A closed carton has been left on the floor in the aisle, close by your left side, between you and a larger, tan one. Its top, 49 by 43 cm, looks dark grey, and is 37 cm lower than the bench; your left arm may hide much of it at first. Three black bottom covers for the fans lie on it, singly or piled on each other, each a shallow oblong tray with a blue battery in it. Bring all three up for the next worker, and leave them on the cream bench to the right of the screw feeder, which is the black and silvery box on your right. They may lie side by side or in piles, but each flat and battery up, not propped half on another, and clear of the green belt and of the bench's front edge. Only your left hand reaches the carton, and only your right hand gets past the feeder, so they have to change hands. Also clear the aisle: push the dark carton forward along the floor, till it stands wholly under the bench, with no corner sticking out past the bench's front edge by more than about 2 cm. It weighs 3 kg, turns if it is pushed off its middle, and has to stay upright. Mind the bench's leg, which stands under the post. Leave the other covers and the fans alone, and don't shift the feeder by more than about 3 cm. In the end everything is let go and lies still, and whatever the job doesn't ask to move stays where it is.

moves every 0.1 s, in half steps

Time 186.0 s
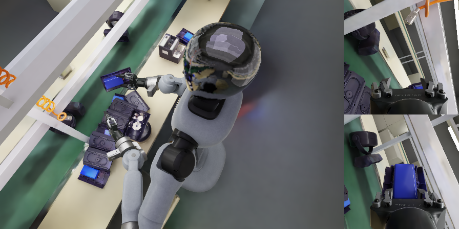C569 R422718388403516519493410542055e578738377 L414717332441520578516408535070e471667188

R542508557487508500490 L527518443485510519500e603494464
R543506559485510501490 L519522427484504517500
R545508562487510500490 L515522427485504519500
R530506541491506500490 L510514454490502512500
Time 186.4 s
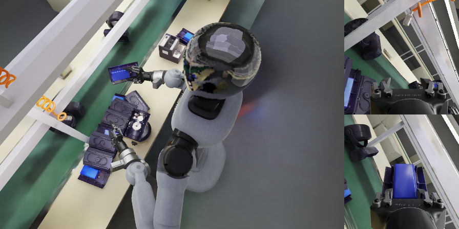C569 R430719400404517523497414551055e586736375 L419721319442520579530415543070e492665182

R531506543491508500490 L510520453491502509500
R537508551487508500490 L519520445488506513500
R545508562487510500490 L518532433484502513500
R530506541491508500490 L510520454489502510500
